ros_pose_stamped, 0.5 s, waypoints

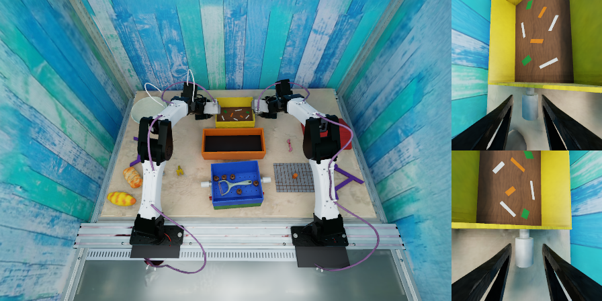R 585 -124 42, 44 51 -74, 86 1 51, 43. L 582 122 44, 46 -50 -74, -85 -2 -52, 43. Camera -108 22 852, 49 3 -87, 1 -100 -2
right_pose: {position: {x: 0.5850, y: -0.1235, z: 0.0423}, orientation: {x: -0.604, y: -0.710, z: -0.362, w: 0.001}}
right_gripper: {position: 0.0430}
left_pose: {position: {x: 0.5821, y: 0.1222, z: 0.0439}, orientation: {x: -0.614, y: 0.701, z: -0.362, w: 0.010}}
left_gripper: {position: 0.0430}

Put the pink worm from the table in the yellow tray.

right_pose: {position: {x: 0.5751, y: -0.1386, z: 0.0573}, orientation: {x: -0.605, y: -0.713, z: -0.354, w: -0.003}}
right_gripper: {position: 0.0444}
left_pose: {position: {x: 0.5761, y: 0.1282, z: 0.0479}, orientation: {x: -0.618, y: 0.700, z: -0.357, w: 0.008}}
left_gripper: {position: 0.0436}
